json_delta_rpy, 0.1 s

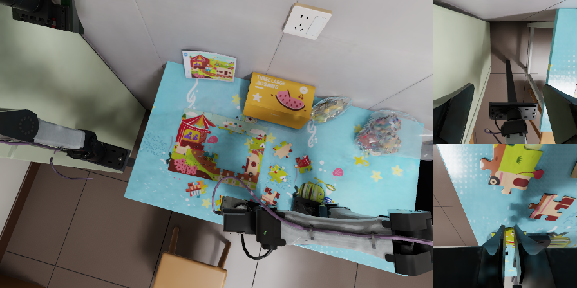R -55 -204 51, 1 -1 -100, 100 2 1, 10. L 281 442 303, 48 -2 -88, 1 -100 2, 87. Camera -10 -35 832, 18 5 -98, 26 -97 0

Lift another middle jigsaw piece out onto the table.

{"right": {"position": {"x": -1.4, "y": -1.8, "z": -3.0}, "rotation": {"roll": -0.2, "pitch": 0.0, "yaw": 0.2}, "grip": 0.07}}
